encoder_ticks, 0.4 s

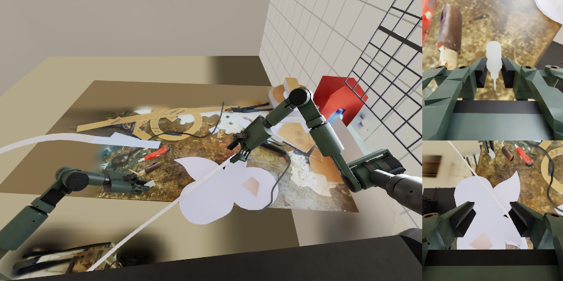R joints 134 -74 -97 -81 63 101 -53, 557 -142 209, 0 57 -82, 100 -1 -1, 55. L joints 76 84 -74 -89 -38 66 34, 545 260 26, 26 -51 -82, -89 -46 0, 23. Torso joints 668. Base. Head -6 49. Camera 107 -7 821, 66 -7 -75, -10 -99 1
3572,1203,946,1128,2761,3197,1446,55,2915,3004,1205,1030,1618,2799,2434,23,668,0,0,2048,1984,2603

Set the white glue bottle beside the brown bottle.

3572,1203,946,1128,2761,3197,1446,55,2918,3005,1205,1030,1621,2795,2436,49,668,0,0,2048,1984,2602
